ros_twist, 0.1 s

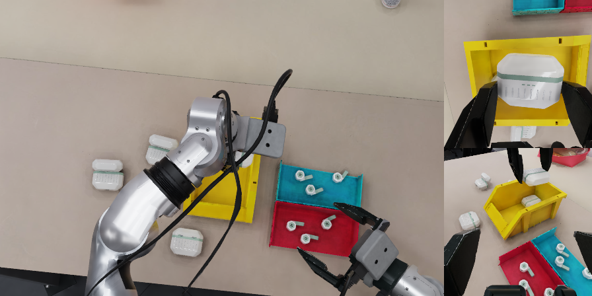R 257 -112 168, 49 80 -33, 86 -52 2, 82. L 369 28 133, 7 -26 -96, -100 2 -8, 54. Camera 107 15 1005, 29 4 -96, 15 -99 0

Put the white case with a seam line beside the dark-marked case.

right_twist: {linear: {x: 0.000, y: 0.000, z: 0.000}, angular: {x: 0.00, y: 0.00, z: 0.00}}
right_gripper: {position: 0.082}
left_twist: {linear: {x: -0.132, y: -0.017, z: -0.004}, angular: {x: 0.04, y: 0.66, z: -0.12}}
left_gripper: {position: 0.047}
